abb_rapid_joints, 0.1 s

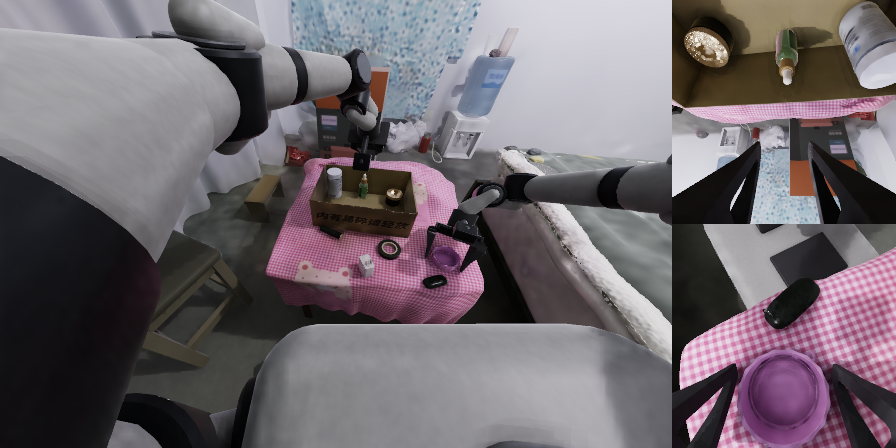R joints -68 49 -87 -66 19 -62 -83, 364 -222 14, -54 30 -79, 50 87 0, 85. L joints -89 7 -73 -52 -62 -45 -29, 648 -37 180, 53 -15 -83, 27 96 0, 43. Torso joints 160. Base. Camera 65 59 461, 70 1 -72, 0 -100 -1
T_ROB_R: MoveAbsJ [-68.0,49.2,-87.1,-65.7,19.0,-61.7,-82.8], vmax, fine, tool0;
T_ROB_R: g_MoveTo 84.7;
T_ROB_L: MoveAbsJ [-89.2,7.0,-73.0,-52.5,-61.7,-45.0,-29.2], vmax, fine, tool0;
T_ROB_L: g_MoveTo 43.0;
Set_torso [160.0];
Set_base [0.0,0.0,0.0];

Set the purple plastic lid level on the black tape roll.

T_ROB_R: MoveAbsJ [-73.7,51.1,-91.2,-71.8,9.5,-57.1,-72.1], vmax, fine, tool0;
T_ROB_R: g_MoveTo 85.9;
T_ROB_L: g_MoveTo 43.6;
